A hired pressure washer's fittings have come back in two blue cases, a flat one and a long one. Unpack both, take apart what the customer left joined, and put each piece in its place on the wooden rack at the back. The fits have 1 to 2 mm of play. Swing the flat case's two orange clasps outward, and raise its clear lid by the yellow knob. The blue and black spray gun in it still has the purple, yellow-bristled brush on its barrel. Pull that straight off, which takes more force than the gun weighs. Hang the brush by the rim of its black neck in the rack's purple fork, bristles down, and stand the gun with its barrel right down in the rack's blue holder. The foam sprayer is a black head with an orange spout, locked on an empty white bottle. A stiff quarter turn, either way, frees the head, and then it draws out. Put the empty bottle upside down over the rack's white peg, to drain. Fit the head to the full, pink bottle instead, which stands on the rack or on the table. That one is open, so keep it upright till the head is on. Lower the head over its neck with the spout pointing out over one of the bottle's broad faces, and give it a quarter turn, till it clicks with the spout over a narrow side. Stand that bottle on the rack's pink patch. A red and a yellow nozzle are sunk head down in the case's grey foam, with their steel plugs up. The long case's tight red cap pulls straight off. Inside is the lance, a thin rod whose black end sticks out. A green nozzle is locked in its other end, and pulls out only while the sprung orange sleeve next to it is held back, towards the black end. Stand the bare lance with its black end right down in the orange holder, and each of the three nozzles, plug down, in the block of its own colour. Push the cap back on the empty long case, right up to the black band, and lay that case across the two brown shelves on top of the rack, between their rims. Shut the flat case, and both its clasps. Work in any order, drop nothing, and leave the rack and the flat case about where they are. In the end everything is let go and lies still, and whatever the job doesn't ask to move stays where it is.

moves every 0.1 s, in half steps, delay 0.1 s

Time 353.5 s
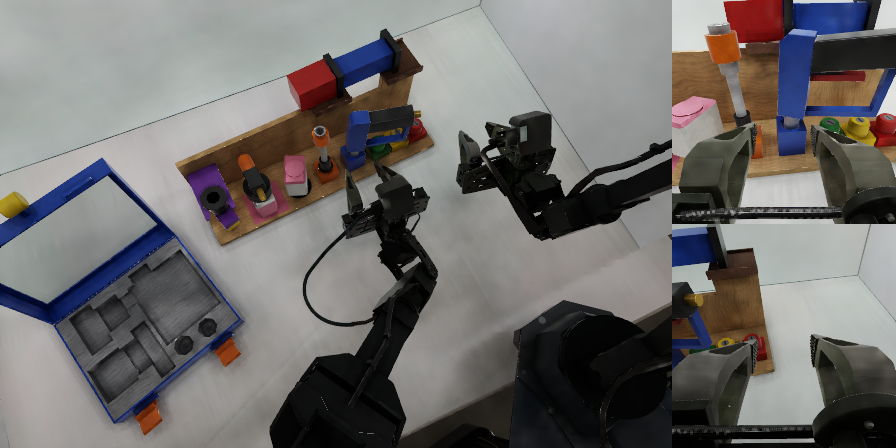C569 R557656351476533591403498475043 L511669339465517592406499465048

L516454489507502500500
L514456497507502500500
L499454495501508498500
L492448490498514496500
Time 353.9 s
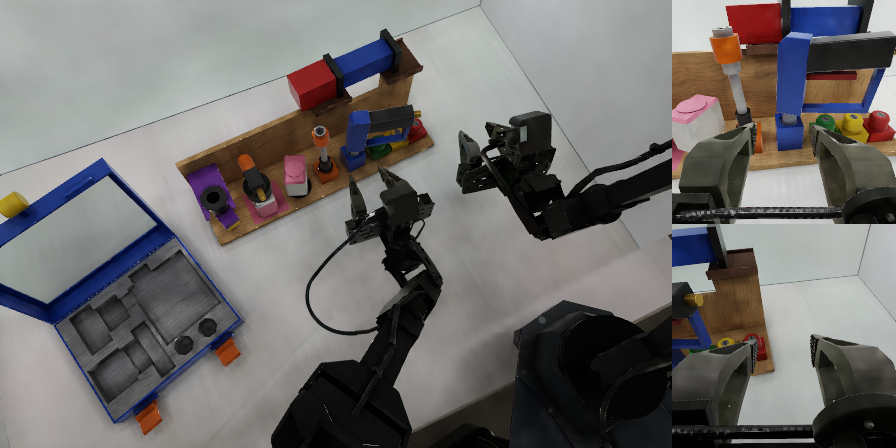C569 R557656351476533591403498475043 L513668336466517593406499466048

L486446489494518494500
L479452492495514497500
L475452495498512496500
L475454492498510496500
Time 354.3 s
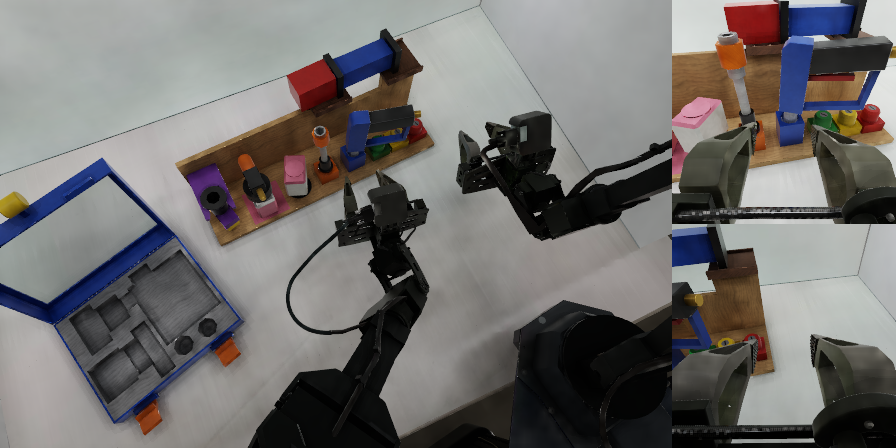C569 R557656351476533591403498475043 L511665333476524594403501475048

L475452492498510496500
L472452493498510496500
L472454493498510496500
L472456493499508495500
